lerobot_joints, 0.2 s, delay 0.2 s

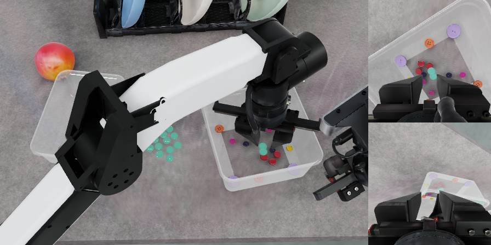R joints 20 48 35 -50 -4 -8, 186 -220 111, 41 22 -89, -48 88 -1, 29. L joints -56 148 139 -77 3 -38, 275 -130 42, -2 -9 -100, 31 94 -9, 22. Camera -116 -11 717, 54 3 -84, 0 -100 -3
{"right_j1.pos": 19.6, "right_j2.pos": 47.6, "right_j3.pos": 35.1, "right_j4.pos": -50.4, "right_j5.pos": -4.0, "right_j6.pos": -8.2, "right_grip.pos": 31, "left_j1.pos": -56.2, "left_j2.pos": 147.9, "left_j3.pos": 139.0, "left_j4.pos": -77.4, "left_j5.pos": 2.7, "left_j6.pos": -37.9, "left_grip.pos": 24}

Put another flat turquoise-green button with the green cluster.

{"right_j1.pos": 19.5, "right_j2.pos": 47.5, "right_j3.pos": 35.1, "right_j4.pos": -50.1, "right_j5.pos": -4.1, "right_j6.pos": -8.3, "right_grip.pos": 31, "left_j1.pos": -56.3, "left_j2.pos": 149.6, "left_j3.pos": 139.6, "left_j4.pos": -77.6, "left_j5.pos": 1.9, "left_j6.pos": -38.0, "left_grip.pos": 23}
